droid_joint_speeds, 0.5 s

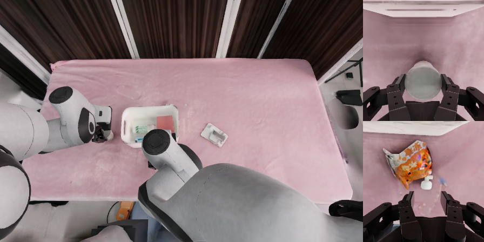R joints 15 -2 30 -156 2 155 -9, 286 30 91, 0 0 -100, 12 -99 0, 42. L joints 2 11 6 -147 -4 158 53, 445 324 56, 0 0 -100, -100 -7 0, 53. Camera 146 -40 862, 40 2 -92, -1 -100 -3

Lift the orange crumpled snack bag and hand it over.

[0.00, 0.00, 0.00, 0.00, 0.00, 0.00, 0.00, 0.50, 0.00, -0.20, 0.02, -0.01, 0.07, -0.19, -0.05, 0.84]
